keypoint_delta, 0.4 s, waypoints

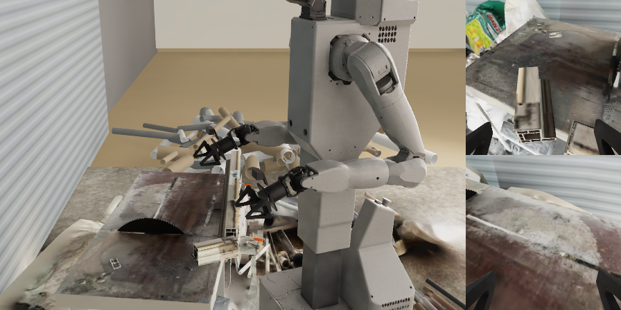R -133 757 2022, -87 39 -31, -34 0 94, 89. L 34 753 1554, -87 37 -33, -35 1 94, 89. Camera 892, 0 34 94, 100 0 0

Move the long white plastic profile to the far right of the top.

R509492507530527500514516452 L486495493516519485504522521
